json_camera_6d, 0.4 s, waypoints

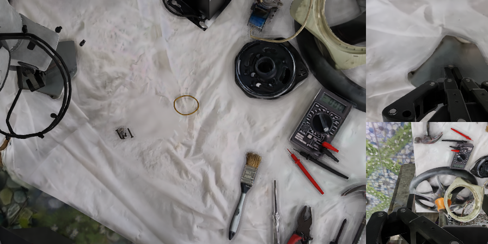R 299 146 481, 20 -21 96, -89 -44 9, 88. L -288 -100 900, 0 20 98, -44 -88 18, 6. Camera 886, 0 -20 -98
{"right": {"position": [0.299, 0.146, 0.481], "rotation": [-0.403, 0.873, 0.275, -0.893, -0.441, 0.092], "gripper": 0.088}, "left": {"position": [-0.288, -0.100, 0.900], "rotation": [-0.897, 0.433, -0.088, -0.442, -0.878, 0.184], "gripper": 0.006}}

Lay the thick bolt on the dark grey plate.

{"right": {"position": [0.299, 0.146, 0.481], "rotation": [-0.403, 0.873, 0.275, -0.893, -0.441, 0.092], "gripper": 0.088}, "left": {"position": [-0.289, -0.098, 0.900], "rotation": [-0.897, 0.433, -0.089, -0.442, -0.878, 0.184], "gripper": 0.019}}
